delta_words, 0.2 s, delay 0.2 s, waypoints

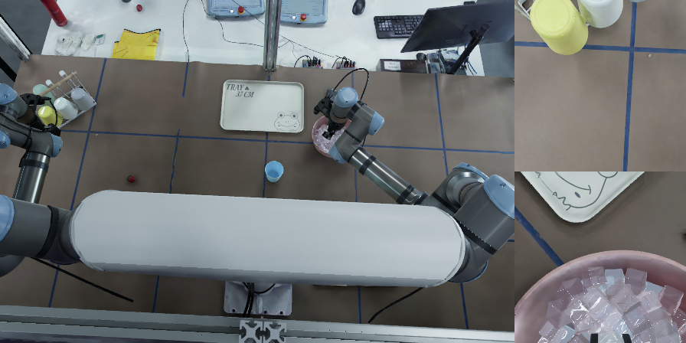R 330 1548 763, 0 100 0, 69 0 73, 24. L -798 1404 666, -1 100 -4, 100 1 1, 88. Camera 1633, 1 93 36, 100 -1 0

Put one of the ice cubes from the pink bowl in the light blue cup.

R left 4 up 29 near 3 tipaway 0 close 24
